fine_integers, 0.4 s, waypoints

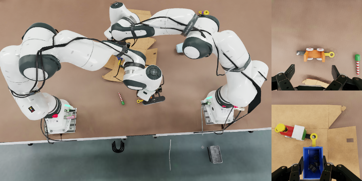R 368 103 77, -26 5 -97, 16 99 0, 47. L 44 -66 109, 0 0 -100, -14 99 0, 89. Camera -255 16 1139, 31 0 -95, -6 -100 -1
36792,10259,7732,-2349,-28677,-358,4660,4358,-6602,10941,-2250,31284,70,8900

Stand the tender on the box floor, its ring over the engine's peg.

36673,10105,7048,-2511,-28641,-115,710,4334,-6596,10926,-2259,31286,76,8897
